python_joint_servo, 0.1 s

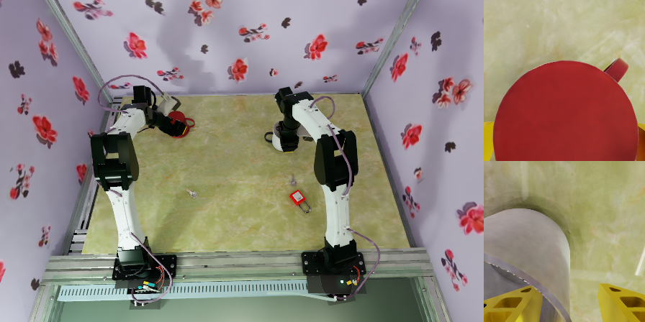R joints 17 129 112 -71 0 100, 429 -184 64, 4 1 -100, -99 -10 -4, 40. L joints 1 129 102 -33 26 34, 545 257 62, 46 -41 -78, -63 -78 3, 94. Camera -162 -8 947, 51 -1 -86, -2 -100 0
right.servo_j([0.299, 2.243, 1.949, -1.238, 0.007, 1.741])
right.gripper.move(0.040)
left.servo_j([0.020, 2.252, 1.780, -0.573, 0.452, 0.593])
left.gripper.move(0.094)

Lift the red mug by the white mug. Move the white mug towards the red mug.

right.servo_j([0.292, 2.236, 1.928, -1.207, 0.012, 1.743])
left.servo_j([0.005, 2.249, 1.774, -0.533, 0.421, 0.571])
